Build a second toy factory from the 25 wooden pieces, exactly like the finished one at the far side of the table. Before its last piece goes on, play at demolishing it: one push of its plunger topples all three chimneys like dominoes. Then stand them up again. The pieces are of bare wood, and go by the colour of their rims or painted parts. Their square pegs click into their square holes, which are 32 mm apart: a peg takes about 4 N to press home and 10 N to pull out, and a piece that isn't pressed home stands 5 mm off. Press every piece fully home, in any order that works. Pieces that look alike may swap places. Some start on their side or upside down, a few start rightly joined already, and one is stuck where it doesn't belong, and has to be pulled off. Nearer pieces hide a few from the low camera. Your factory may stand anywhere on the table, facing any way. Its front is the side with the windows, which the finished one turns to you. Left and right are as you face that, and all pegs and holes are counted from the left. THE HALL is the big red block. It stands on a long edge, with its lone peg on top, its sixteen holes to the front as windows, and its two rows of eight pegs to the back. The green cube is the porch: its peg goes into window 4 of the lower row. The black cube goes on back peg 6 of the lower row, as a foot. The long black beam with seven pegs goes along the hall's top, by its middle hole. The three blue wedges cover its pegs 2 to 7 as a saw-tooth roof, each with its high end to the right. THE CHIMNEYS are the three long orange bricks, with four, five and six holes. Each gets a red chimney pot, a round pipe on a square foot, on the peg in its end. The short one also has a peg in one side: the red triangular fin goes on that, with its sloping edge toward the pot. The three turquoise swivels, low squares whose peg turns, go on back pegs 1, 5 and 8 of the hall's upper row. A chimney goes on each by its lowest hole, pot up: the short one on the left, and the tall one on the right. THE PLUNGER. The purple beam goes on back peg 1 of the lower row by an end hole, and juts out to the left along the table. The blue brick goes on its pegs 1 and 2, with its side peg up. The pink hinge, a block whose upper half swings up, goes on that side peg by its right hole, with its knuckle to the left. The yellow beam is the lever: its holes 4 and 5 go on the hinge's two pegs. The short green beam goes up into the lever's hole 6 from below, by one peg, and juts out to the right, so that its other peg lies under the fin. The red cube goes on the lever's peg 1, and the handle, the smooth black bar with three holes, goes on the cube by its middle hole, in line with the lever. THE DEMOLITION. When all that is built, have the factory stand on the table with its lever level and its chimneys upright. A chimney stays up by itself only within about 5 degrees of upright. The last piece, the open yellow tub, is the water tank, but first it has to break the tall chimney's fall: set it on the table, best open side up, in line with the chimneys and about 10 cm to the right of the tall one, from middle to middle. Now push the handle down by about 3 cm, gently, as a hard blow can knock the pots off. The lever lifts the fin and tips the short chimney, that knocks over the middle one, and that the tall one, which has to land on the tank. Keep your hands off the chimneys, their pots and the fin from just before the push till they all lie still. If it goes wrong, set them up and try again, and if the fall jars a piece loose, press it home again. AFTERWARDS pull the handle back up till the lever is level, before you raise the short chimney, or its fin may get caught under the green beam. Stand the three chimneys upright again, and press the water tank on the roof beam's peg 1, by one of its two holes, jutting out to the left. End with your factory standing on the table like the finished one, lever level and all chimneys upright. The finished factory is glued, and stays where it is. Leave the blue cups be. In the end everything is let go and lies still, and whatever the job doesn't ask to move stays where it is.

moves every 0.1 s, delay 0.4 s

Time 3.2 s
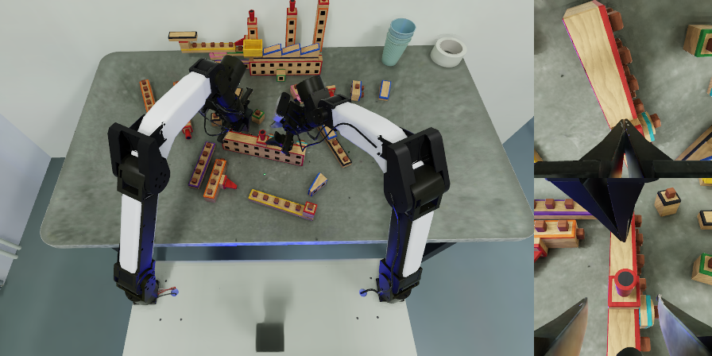C561 R499681386431571517524499597052 L484682391526596511546478586000

L497505498
L497505498
L498505499
L499504499
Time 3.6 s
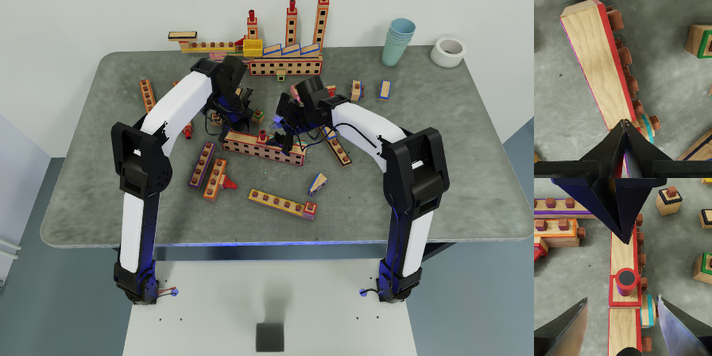C561 R499681386432571517524500597052 L485683391527596510545479587000

L499502500
hold
hold
R492509503 L499506501
R484517506 L499511501501500501500
